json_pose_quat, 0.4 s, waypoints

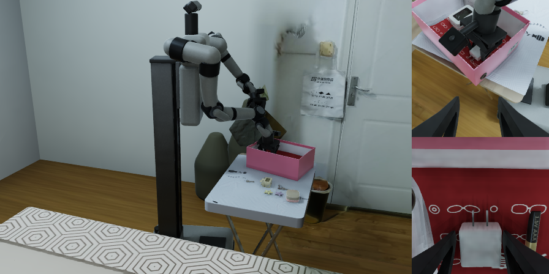R 414 114 32, 11 21 -97, 88 -48 -1, 48. L 359 283 207, 22 -75 -62, -96 -28 -1, 39. Base. Camera 300 -1828 837, -10 93 -34, 99 11 0
{"right": {"position": [0.414, 0.114, 0.032], "rotation": [0.063, -0.854, -0.507, -0.099], "gripper": 0.048}, "left": {"position": [0.359, 0.283, 0.207], "rotation": [0.259, 0.720, -0.541, 0.351], "gripper": 0.039}, "base": [0.000, 0.000, 0.000]}

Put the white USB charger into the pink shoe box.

{"right": {"position": [0.413, 0.118, 0.054], "rotation": [0.070, -0.855, -0.503, -0.102], "gripper": 0.050}, "left": {"rotation": [0.259, 0.719, -0.541, 0.350], "gripper": 0.040}}
